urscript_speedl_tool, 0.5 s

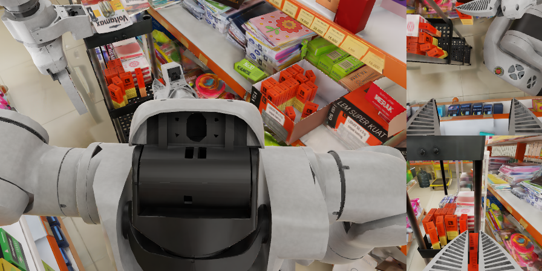R -135 645 722, -36 39 85, 92 1 39, 15. L -317 533 569, 0 99 16, 47 14 -87, 119. Camera 840, -1 78 63, 100 2 0

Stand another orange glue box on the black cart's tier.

speedl(in_tool([0.010, -0.096, 0.053, -0.06, -0.05, 0.01]), a=5) # right
rq_move(229) # right
speedl(in_tool([0.000, 0.000, 0.000, 0.00, 0.00, 0.00]), a=5) # left
rq_move(3) # left
